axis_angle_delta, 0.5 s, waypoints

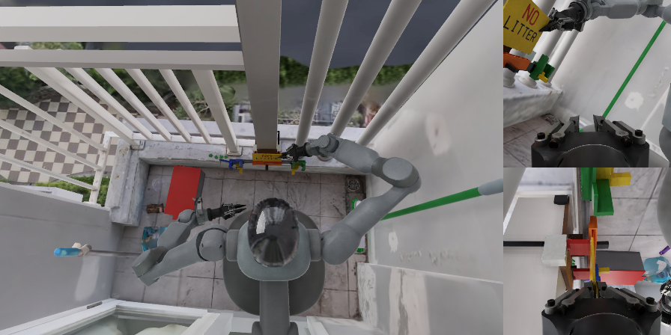R 440 -22 411, 1 74 -67, -100 1 0, 4. L 187 154 325, 24 -97 -5, -81 -23 53, 21. Camera -11 6 1834, 26 7 -96, 4 -100 -7

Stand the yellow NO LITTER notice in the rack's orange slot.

right position: 0.1 -0.2 -0.5; rotation: 0.70 -0.63 0.35 0.6; gripper: 0.0
left position: 0.1 0.1 -0.2; rotation: 0.82 -0.23 0.52 0.5; gripper: 1.9
